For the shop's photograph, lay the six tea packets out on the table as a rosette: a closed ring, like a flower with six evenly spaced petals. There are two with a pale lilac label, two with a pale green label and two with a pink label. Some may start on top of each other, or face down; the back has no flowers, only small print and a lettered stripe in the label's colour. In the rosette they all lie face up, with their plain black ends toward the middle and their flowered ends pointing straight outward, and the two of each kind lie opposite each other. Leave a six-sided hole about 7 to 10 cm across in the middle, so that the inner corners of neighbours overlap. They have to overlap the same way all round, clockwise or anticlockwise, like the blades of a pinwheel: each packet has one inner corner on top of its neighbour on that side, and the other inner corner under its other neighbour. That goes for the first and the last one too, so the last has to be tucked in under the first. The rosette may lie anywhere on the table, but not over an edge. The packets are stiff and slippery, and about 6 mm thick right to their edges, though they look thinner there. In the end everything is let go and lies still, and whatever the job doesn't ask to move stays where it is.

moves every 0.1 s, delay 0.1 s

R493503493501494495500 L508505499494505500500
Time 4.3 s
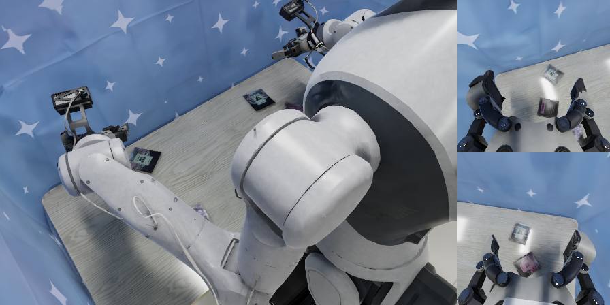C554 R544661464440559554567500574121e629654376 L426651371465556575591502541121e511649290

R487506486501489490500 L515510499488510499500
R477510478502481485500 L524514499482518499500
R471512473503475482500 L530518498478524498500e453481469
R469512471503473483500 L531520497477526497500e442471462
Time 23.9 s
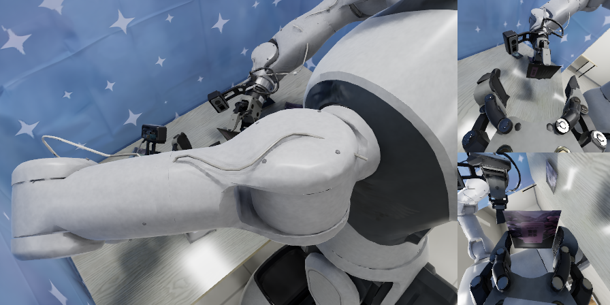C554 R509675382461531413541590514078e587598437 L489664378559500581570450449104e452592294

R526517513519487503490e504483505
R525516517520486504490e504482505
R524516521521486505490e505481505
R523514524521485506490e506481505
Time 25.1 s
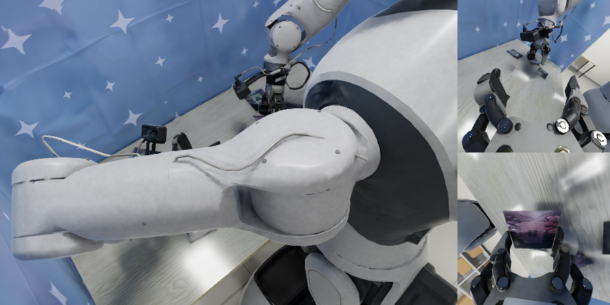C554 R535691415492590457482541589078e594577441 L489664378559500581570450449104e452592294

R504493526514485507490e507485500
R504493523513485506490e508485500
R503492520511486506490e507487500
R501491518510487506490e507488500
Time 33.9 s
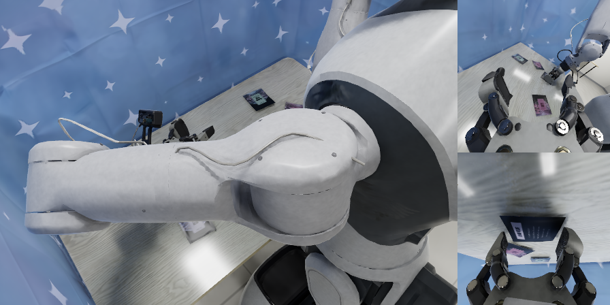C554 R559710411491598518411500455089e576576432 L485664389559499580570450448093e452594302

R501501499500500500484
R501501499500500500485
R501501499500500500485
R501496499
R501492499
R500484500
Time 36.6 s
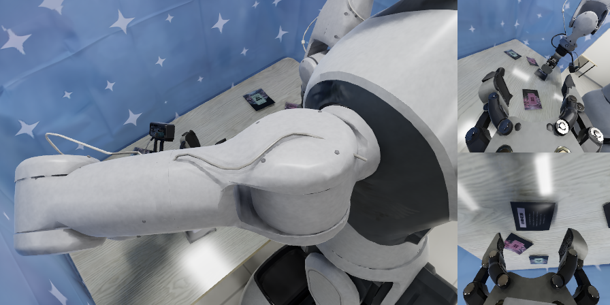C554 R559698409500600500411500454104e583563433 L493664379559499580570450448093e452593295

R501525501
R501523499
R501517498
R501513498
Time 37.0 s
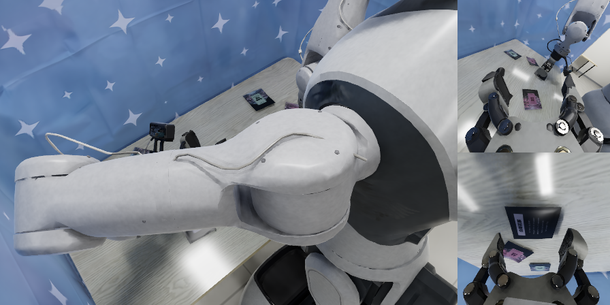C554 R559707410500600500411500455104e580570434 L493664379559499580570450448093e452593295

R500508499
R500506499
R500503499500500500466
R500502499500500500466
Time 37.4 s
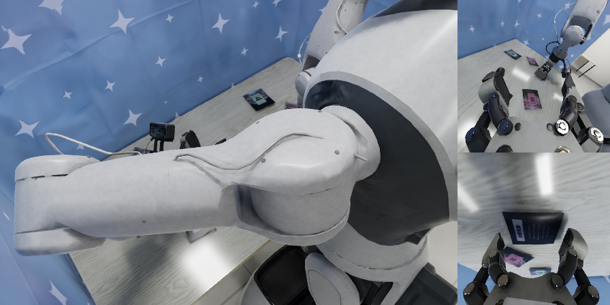C554 R559710410500600500411500455098e579573434 L493664379559499580570450448093e452593295

R500501500500500500478
R501501499500500500487
R501501499500500500488
R501501499500500500488
R500496499
R500492499
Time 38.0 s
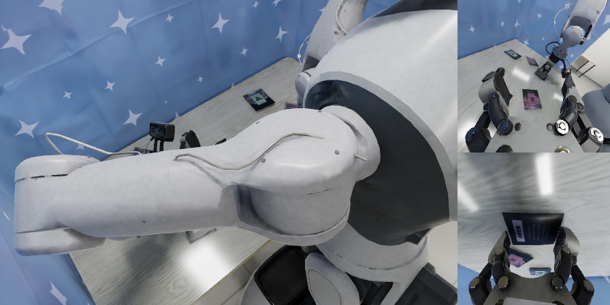C554 R559710410500600500411500455083e579572433 L493664379559499580570450448093e452593295

R500484500
R499478500
R499485500
R499494500
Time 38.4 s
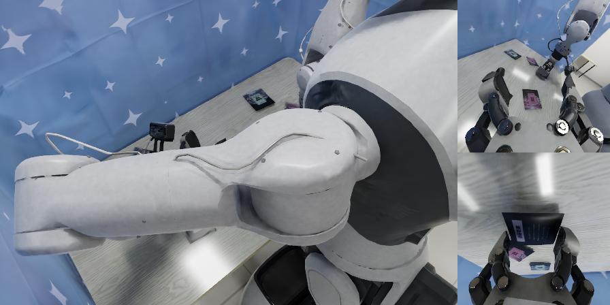C554 R559704410500600500411500455083e581568433 L493664379559499580570450448093e452593295

hold
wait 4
R487488493494500503490
R474477487489501507490
R455468483484501514490
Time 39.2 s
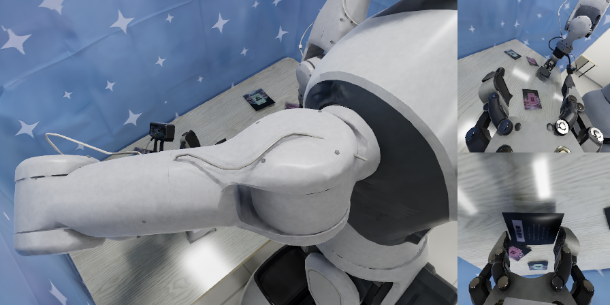C554 R557700407498600494411495455083e583565434 L493664379559499580570450448093e452593295

R447464478480501516490
R446463481479502517490
R448464483478502517490
R453468486478502517490
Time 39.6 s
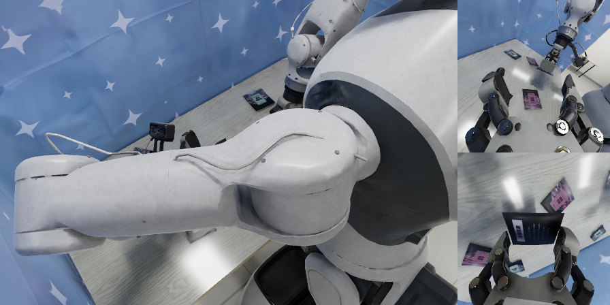C554 R536686397477591465415463463083e591562437 L493664379559499580570450448093e452593295

R455471488478502517490
R461476489478502516490
R463478491478502516490
R467483493477501515490
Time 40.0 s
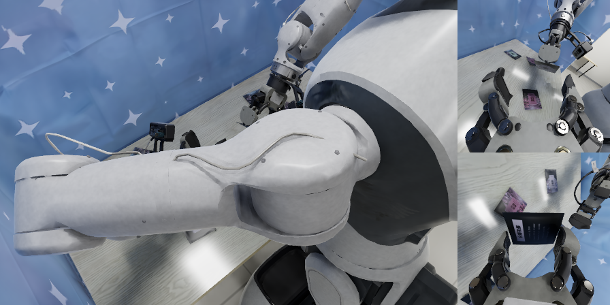C554 R518673390456566439427434481083e596570440 L493664379559499580570450448093e452593295

R469486495477501515490
R472490497477502515490
R475493498477502515490
R480498500479501513490
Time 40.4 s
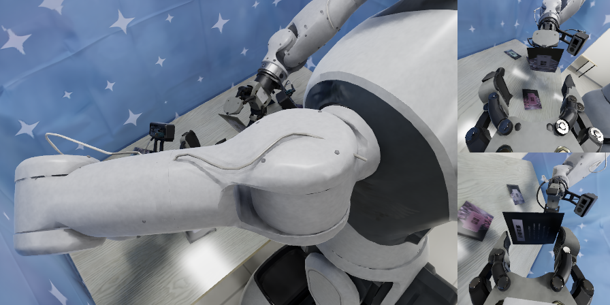C554 R506665388444530423445417507083e595586441 L493664379559499580570450448093e452593295

R484501501481500512490
R489503502487501509490
R493504500491501505490
R497502499496500503490
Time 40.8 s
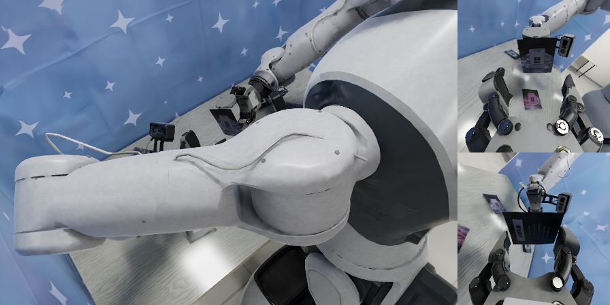C554 R500663389442502419458414528083e592603438 L493664379559499580570450448093e452593295

R498502499
hold
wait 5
L511499514
L521499529499500499500
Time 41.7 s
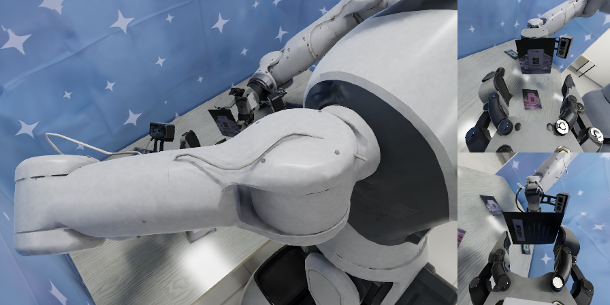C554 R499664389441500419460413529083e592606436 L494664380559500581570450449093e452593296

L523497528
L517498520
L510500513
L508500510
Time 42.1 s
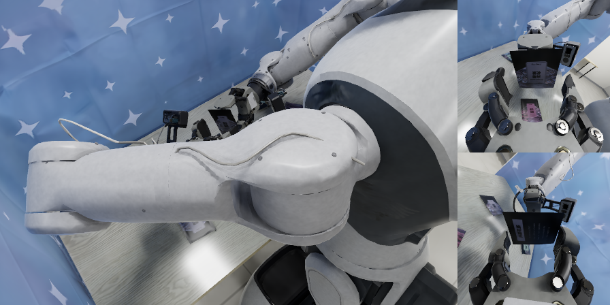C554 R499664389441500419460413529083e592606436 L500664390559500581569449449093e452594302

L505501506
L504501504
L502501502500500500468
L501501501500500500468
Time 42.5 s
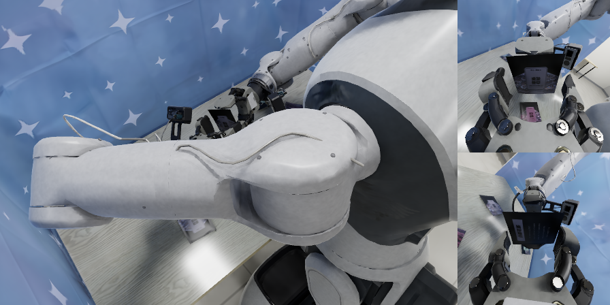C554 R499664389441500419460413529083e592606436 L502663392559499581569449449087e453595304

L501501500500500500480
L501501500500500500484
L501501500500500500484
L501501500500500500484
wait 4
R500500500499500500522
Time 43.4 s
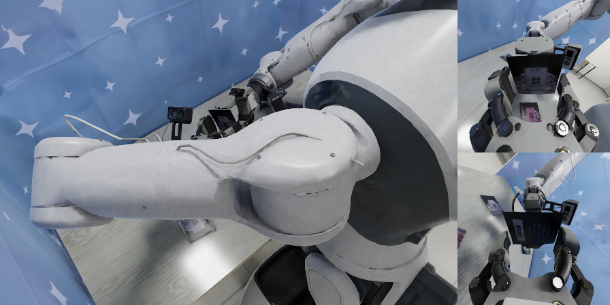C554 R499664389442500419460413529083e592606436 L502664392559499581569449449078e453595304

R500500500500500500522
R500500500500500500516
hold
hold
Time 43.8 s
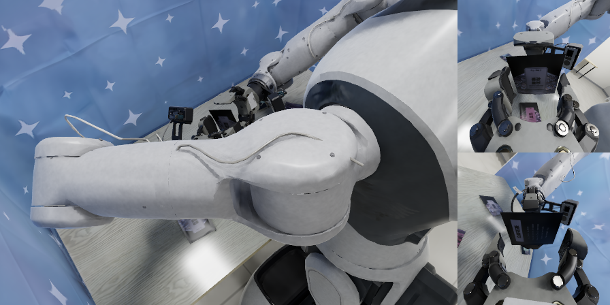C554 R499664388441499419460413530103e592606436 L503664392559499581569449449078e453595304

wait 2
R504501505 L498499499
R507501510 L497499498
R513501519 L495499494
R517501525 L493500490
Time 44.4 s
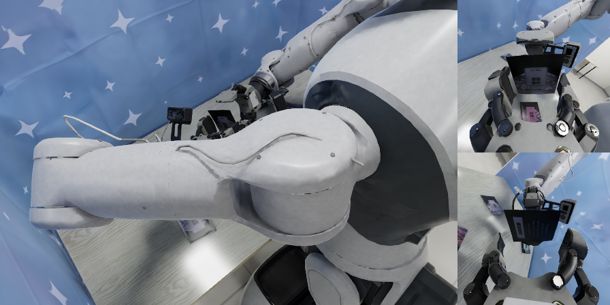C554 R501664391442499419460413530103e593605437 L502664391559499581569450449077e453594303

R514502527507501495500 L500501493493499501490
R510503526513501492500 L507501498486498503490
R512502533520500488500 L516500500479497504490
R515506541526500485500 L520503499474495506490
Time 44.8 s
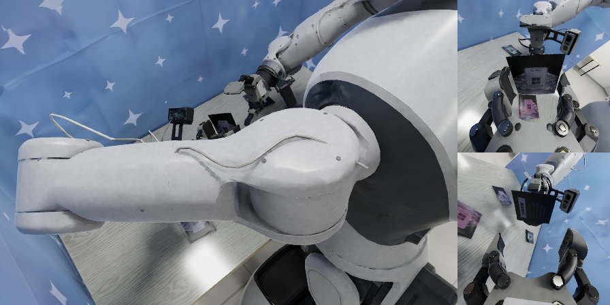C554 R507666401442515420452414519103e597598440 L503666389557514581573445459077e451589300

R516506546528499484494 L524504498473494506490
R516509545528498484494 L524505498473494506490
R515514544528498484493 L525510498473493506490
R515517542528498484500 L526512499474492507490
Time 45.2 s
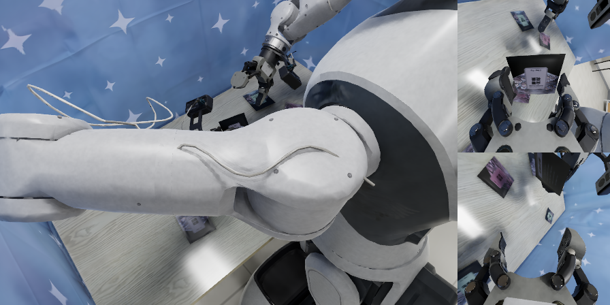C554 R514672419452557433432428486098e598579442 L510671388544553573581442492077e451578302

R516521542528498483495 L528516499474492507490
R516523542527497482500 L528519500475491507490
R516528541527496482500 L528524500476490509490
R515531542527496483500 L529528498476489509490
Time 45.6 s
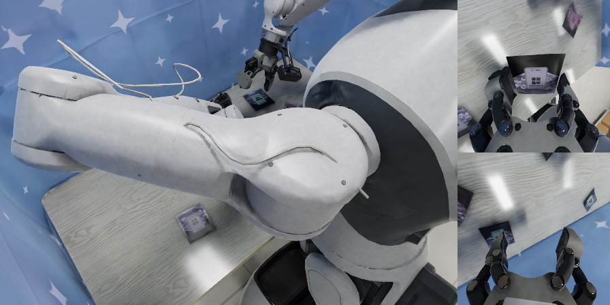C554 R522682438473588462418458461093e591569439 L518680387525582551586457527077e454578318

R515532537524497484500 L528531500477488510490
R513532533521497485500 L527534501477487511490
R510526522515498488500 L527531502480488510490e544527554
R506519514510498492500 L525527502483489509490e548517549
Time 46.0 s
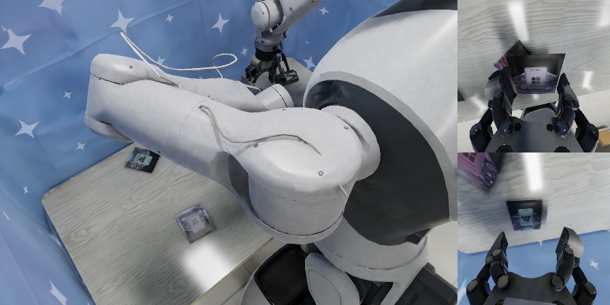C554 R528694453495600493414492450093e580571433 L527694385503598521583486554077e466590339

R503510507505499496500 L514524502488493509490
R501504502 L509524502492495506490
L505519501496498503490e522500517
L501515501e516492514
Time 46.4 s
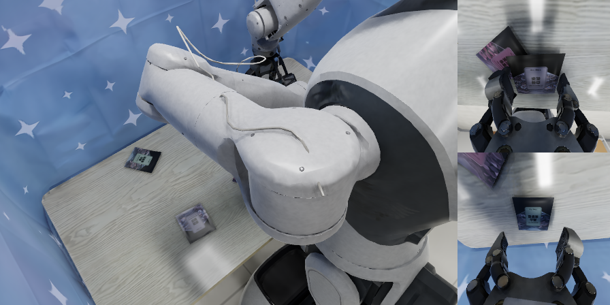C554 R529697456500600499414500448093e576573431 L533703385492600504578504563076e480595352

L497510501
L497507501
L499504501500499500517e510488509
L500503500500499500517e513483512
